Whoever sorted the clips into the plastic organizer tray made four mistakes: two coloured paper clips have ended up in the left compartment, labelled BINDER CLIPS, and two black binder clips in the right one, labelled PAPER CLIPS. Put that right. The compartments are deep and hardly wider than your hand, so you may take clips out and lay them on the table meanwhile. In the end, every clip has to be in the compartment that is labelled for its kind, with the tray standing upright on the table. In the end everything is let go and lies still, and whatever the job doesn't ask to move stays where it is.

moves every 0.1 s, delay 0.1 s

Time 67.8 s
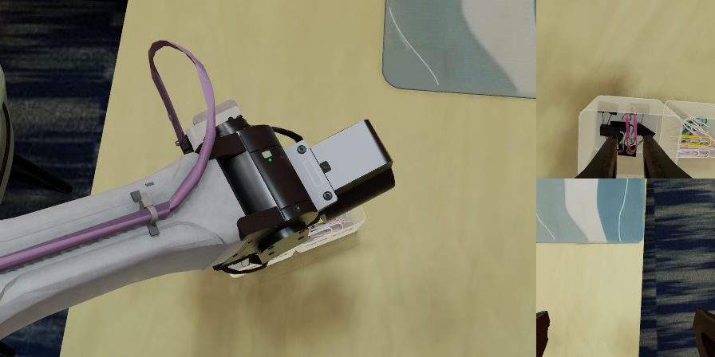C574 R590625302504588547600499494090 L494683293490596524590498544017

L504521503502503499500
L504520503501503499500
L505518503
L503519502
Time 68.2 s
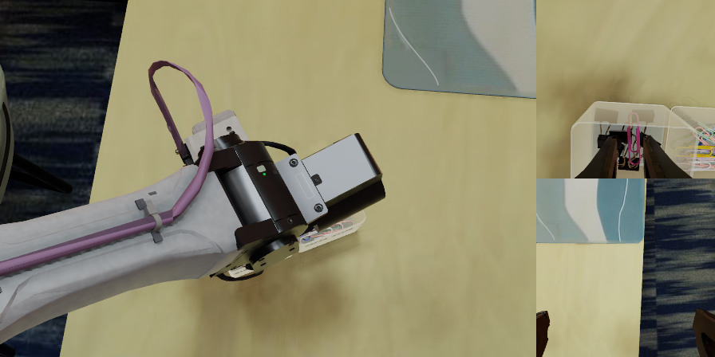C574 R590625302504588547600499494090 L494687293492596526590496544017

L502519502
L501518501499502502500
L500519501499502503500
L499520500499502503500
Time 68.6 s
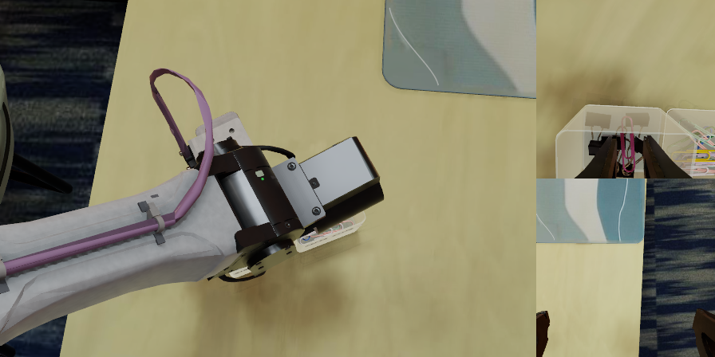C574 R590625302504588547600499494090 L495689294494596527590494543017

L498519500498502504500
L498518499498502504500
L498517500498502503500
L498515500499502503500
